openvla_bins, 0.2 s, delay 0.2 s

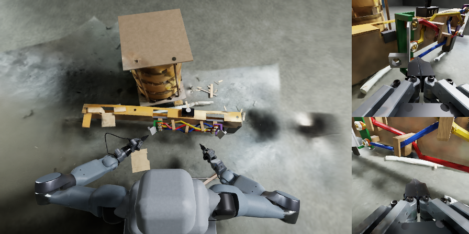R 175 199 1321, -50 -62 60, 85 -50 18, 0. L -195 131 1265, 73 -53 42, 66 69 -28, 1. Camera 1546, 1 -36 -93

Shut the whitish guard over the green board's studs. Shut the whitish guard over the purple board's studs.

170 121 114 118 130 111 0 127 127 128 129 128 128 0
